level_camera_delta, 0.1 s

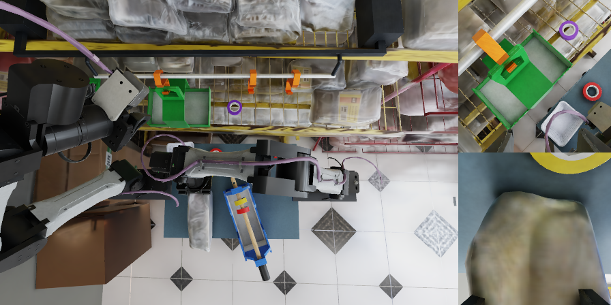R -116 759 -36, -1 88 -47, 100 1 0, 45. L -194 448 142, 37 82 44, 71 5 -70, 38. Camera 775, -2 99 13, 100 2 0

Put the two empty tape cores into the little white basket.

R504499502502500499502 L500500500500500500501
